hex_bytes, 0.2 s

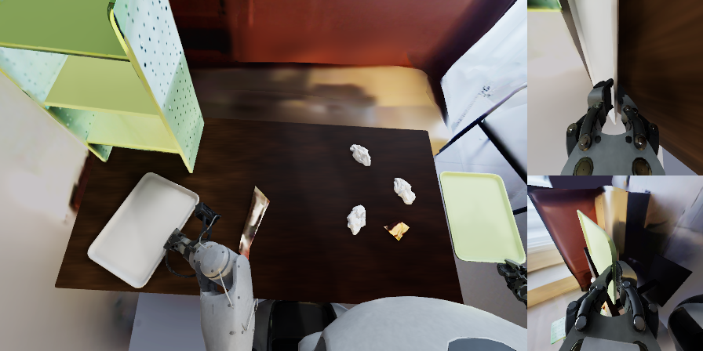R 781 882 92, 7 49 87, -1 87 -49, 5. L -237 826 143, -70 62 36, 55 78 -29, 5. Camera 866, 3 92 39, 100 -3 0

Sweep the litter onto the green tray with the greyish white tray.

7BE807801800800800FFF68E74D7357659FC9B2FFF
